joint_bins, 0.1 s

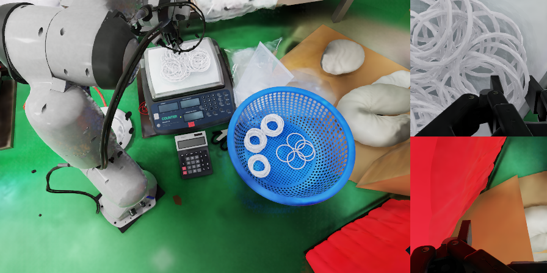R joints -4 -63 -6 -160 -3 126 -9, 348 -361 399, 48 -2 -88, -1 100 -3, 89. L joints 1 5 32 -130 -7 137 41, 458 590 178, 5 0 -100, 9 100 0, 30. Camera 55 3 963, 26 27 -93, 71 -71 0

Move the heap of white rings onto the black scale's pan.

128 128 128 128 128 128 128 255 128 128 128 128 128 129 128 14
